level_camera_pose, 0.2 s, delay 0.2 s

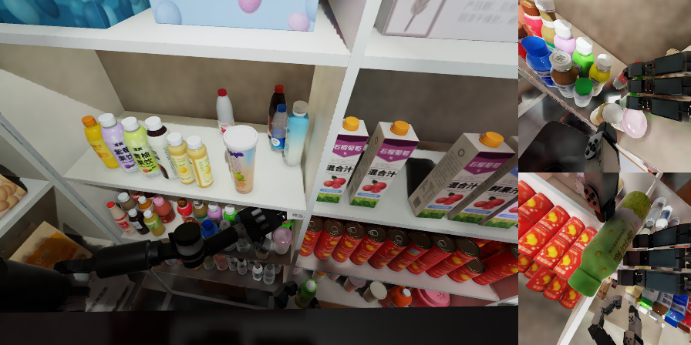R 163 875 214, 49 10 87, 87 6 -50, 27, tips -112 -60 135, -119 -122 124, -81 -124 122, -49 -131 117. L 19 762 393, -28 94 18, 30 -8 95, 53, tips -111 62 133, -115 121 139, -92 141 134, -68 159 126. Base. Camera 951, 0 74 68, 100 0 0
R541719304549510587587506450027t500500500i500500500m500500500r500500500 L505690348472594518530492595053t500500500i500500500m500500500r500500500 B500500500

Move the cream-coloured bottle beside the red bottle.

R541719304549510587587506450025i500500501m500500501r500501500 L504692349472594518531491595052
